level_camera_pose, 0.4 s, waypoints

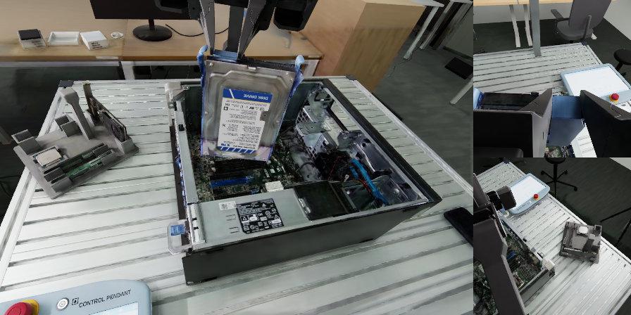R 4 105 257, -2 48 -88, -100 -1 2, 22. Camera 483, 9 74 67, 99 -13 0
R501526314498548412400499502022

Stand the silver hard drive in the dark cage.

R540526307517542411402502482009
